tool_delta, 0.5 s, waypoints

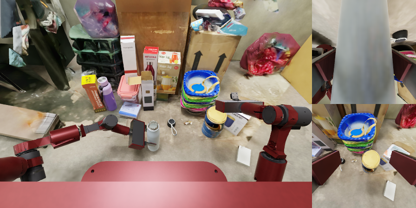R 344 546 474, 0 67 75, 100 0 1, 86. L -11 804 414, 84 55 2, -3 1 100, 73. Base. Camera 928, 0 76 65, 100 -1 0

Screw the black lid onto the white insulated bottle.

R500500500500500500498 L488494467501501502459 B500500500
